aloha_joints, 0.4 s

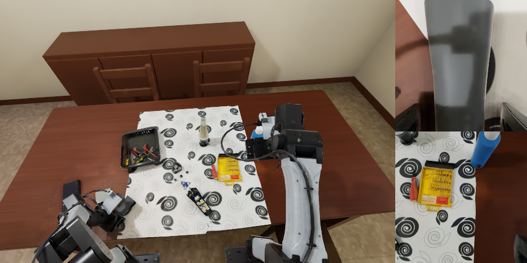R joints -11 76 99 -83 -5 -12, 276 -266 326, 51 0 -86, 3 -100 2, 97. L joints 43 80 32 -38 23 77, 192 317 16, 32 -24 -92, -58 -82 1, 67. Camera -66 -39 876, 62 -2 -78, -7 -100 -3
[0.747, 1.394, 0.559, -0.660, 0.404, 1.343, 0.68, -0.189, 1.322, 1.734, -1.451, -0.095, -0.204, 0.99]

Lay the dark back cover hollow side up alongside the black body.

[0.747, 1.394, 0.559, -0.660, 0.404, 1.343, 0.35, -0.189, 1.322, 1.734, -1.451, -0.095, -0.204, 1.00]
